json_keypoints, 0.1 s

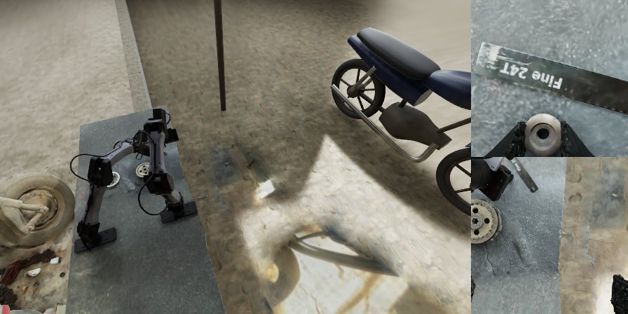R 275 -263 570, 44 1 -90, 1 -100 0, 94. L 463 -151 289, 36 -28 -89, -63 -78 -1, 26. Camera -599 -332 1509, 56 -21 -81, -35 -94 0
{"right": {"points": [221.8, -263.5, 677.5, 274.1, -205.6, 569.9, 275.4, -319.6, 569.6]}, "left": {"points": [420.1, -117.7, 396.0, 448.8, -168.7, 288.8, 477.3, -133.2, 289.2]}}

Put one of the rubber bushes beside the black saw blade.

{"right": {"points": [221.8, -263.5, 677.5, 274.0, -205.5, 570.0, 275.4, -319.5, 569.7]}, "left": {"points": [419.8, -116.7, 396.4, 442.8, -174.7, 289.1, 482.6, -125.0, 289.7]}}
